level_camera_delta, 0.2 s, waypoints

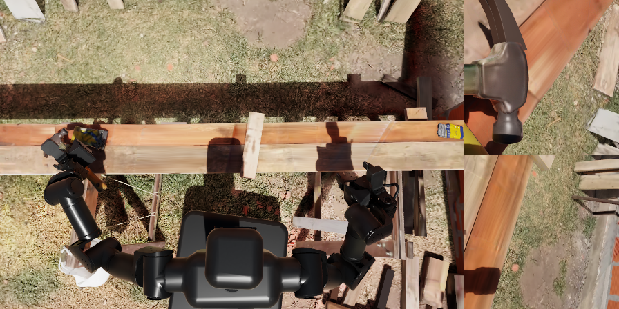R 434 1271 211, -33 58 75, 92 2 39, 105. L -690 1414 307, -54 67 51, 70 1 72, 22. Camera 1471, 0 98 20, 100 0 0

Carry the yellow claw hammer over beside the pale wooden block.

L552477504504507502478
